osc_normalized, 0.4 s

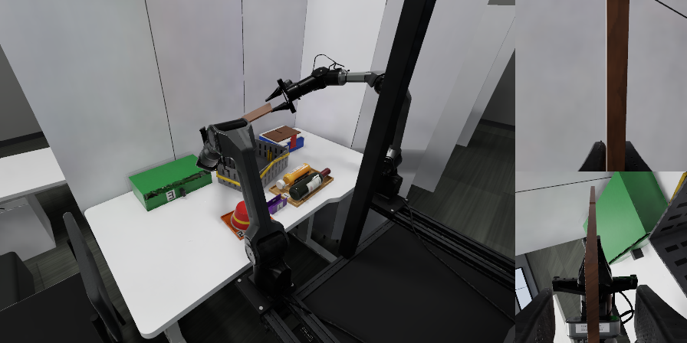R 439 -111 319, 52 73 -46, -35 -31 -89, 41. L 526 112 208, 78 -62 -8, -34 -31 -89, 6. Camera -306 599 662, 64 -55 -54, -65 -76 0

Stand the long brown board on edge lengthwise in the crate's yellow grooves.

[0.046, 0.067, -0.046, 0.007, 0.014, -0.011, 0.19, 0.000, 0.000, 0.000, 0.000, 0.000, 0.000, 1.00]
